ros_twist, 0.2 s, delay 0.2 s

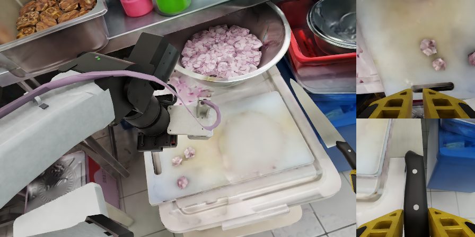R 321 -153 45, 55 48 -69, 66 -76 0, 23. L 243 216 113, 23 -2 -97, -90 -37 -21, 10. Camera 51 26 561, 43 35 -83, 41 -90 -17

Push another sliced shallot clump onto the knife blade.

right_twist: {linear: {x: -0.009, y: 0.013, z: -0.022}, angular: {x: 0.00, y: 0.01, z: 0.01}}
right_gripper: {position: 0.000}
left_twist: {linear: {x: 0.007, y: 0.013, z: -0.060}, angular: {x: 0.03, y: 0.25, z: -0.27}}
left_gripper: {position: 0.010}
